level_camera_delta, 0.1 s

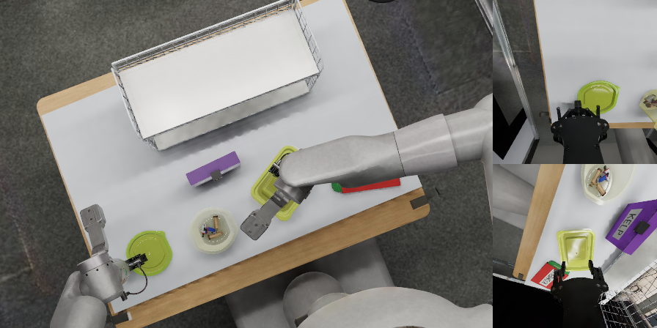R 94 1264 60, -1 100 -1, -79 0 61, 58. L -266 1355 -127, 0 100 0, 90 0 44, 0. Camera 1378, 0 100 8, 100 0 0

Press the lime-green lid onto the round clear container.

R500500500500500500499 L503492505500500500524
